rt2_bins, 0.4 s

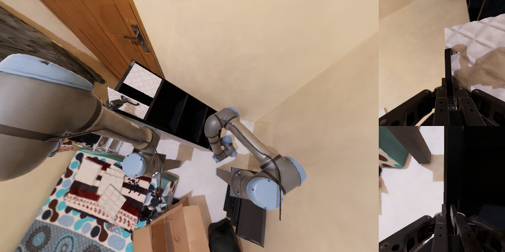R 248 -93 362, -22 48 -85, 97 4 -23, 11. L 369 515 1036, 76 -58 -28, 13 57 -81, 13. Camera 71 -20 1598, 31 15 -94, 18 -98 -10

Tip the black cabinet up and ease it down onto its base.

0 128 126 130 128 128 130 225 127 112 136 131 131 127 255
